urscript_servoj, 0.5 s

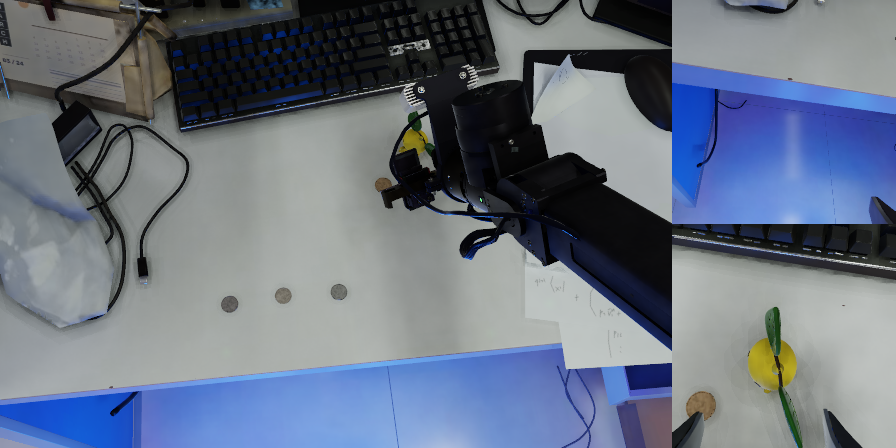R joints 13 114 77 -8 -1 0, 506 -176 62, 65 16 -75, 24 -97 0, 55. L joints -26 27 0 -7 -11 -22, 216 232 32, 80 -16 -58, -5 -98 21, 88. Camera 148 -1 736, 40 -7 -91, -16 -99 1
servoj([0.2285, 1.9929, 1.3388, -0.1455, -0.0244, 0.0066]) # right
rq_move(96) # right
servoj([-0.4454, 0.4714, -0.0003, -0.1178, -0.1962, -0.3799]) # left
rq_move(0) # left

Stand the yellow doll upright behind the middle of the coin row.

servoj([0.2282, 1.9851, 1.3469, -0.1332, -0.0257, 0.0088]) # right
